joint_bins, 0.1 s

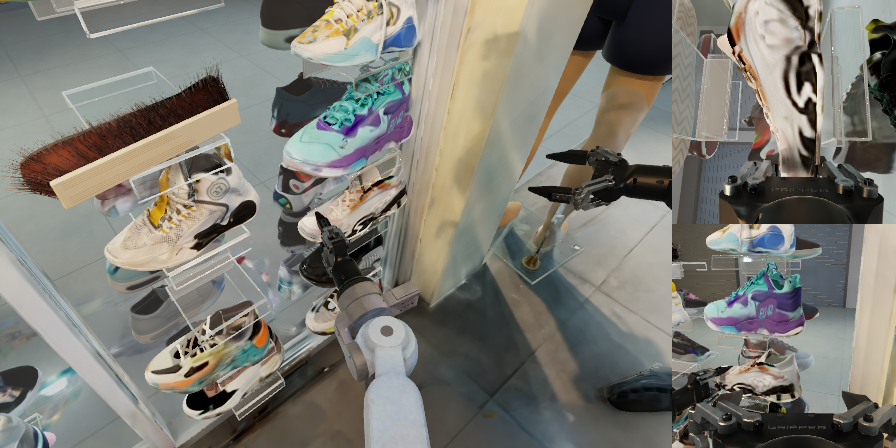R joints -97 62 71 134 40 -34 -24, 418 -324 748, 92 28 -28, 29 -96 -1, 103. L joints 37 -85 14 -72 69 22 -7, 678 -74 591, 96 -29 0, 0 0 -100, 32. Camera 212 261 1159, 55 -45 -71, -63 -78 0

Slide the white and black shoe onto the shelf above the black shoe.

128 128 128 128 128 128 128 255 126 130 133 130 121 131 124 0
